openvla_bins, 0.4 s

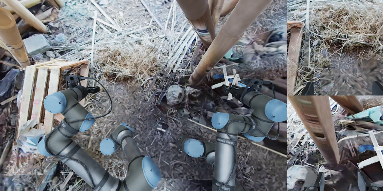R 519 -56 739, 4 -40 92, 100 4 -2, 54. L -328 -51 748, 2 -28 96, 100 -1 -2, 87. Camera 1141, -4 -25 -97

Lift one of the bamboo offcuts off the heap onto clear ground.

210 117 126 75 128 140 159 128 128 128 128 128 128 254
